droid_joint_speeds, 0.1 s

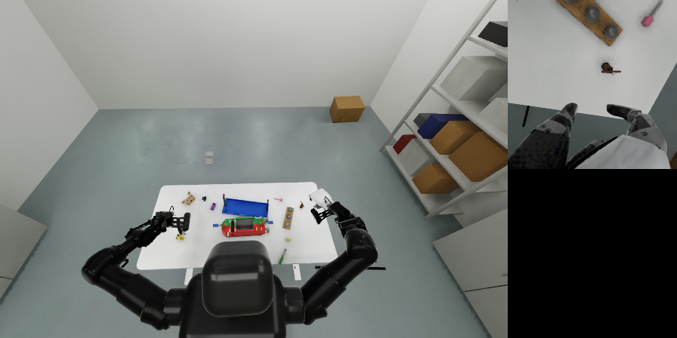R joints 121 -49 -81 79 -63 -26 21, 473 -407 188, 20 7 -98, 92 32 21, 31, tips 0 123 194, 0 173 211, -15 121 160, -37 126 155, -59 132 151. L joints -74 62 1 -94 59 -31 26, 367 305 87, -33 -26 -91, 94 0 -34, 29, tips 6 104 200, 7 168 213, 18 115 159, 40 119 155, 62 123 151. Camera -51 -45 1141, 63 -3 -77, -3 -100 2

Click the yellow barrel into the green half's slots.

[0.00, -0.01, 0.00, -0.02, -0.01, -0.01, 0.02, 0.62, 0.000, 0.000, 0.000, 0.000, 0.000, 0.000, 0.000, 0.000, 0.000, 0.000, 0.000, 0.000, 0.000, 0.000, 0.000, -0.12, 0.16, 0.19, -0.48, 1.35, -0.08, -0.27, 0.66, 0.000, 0.000, 0.000, 0.000, 0.000, 0.000, 0.000, 0.000, 0.000, 0.000, 0.000, 0.000, 0.000, 0.000, 0.000]
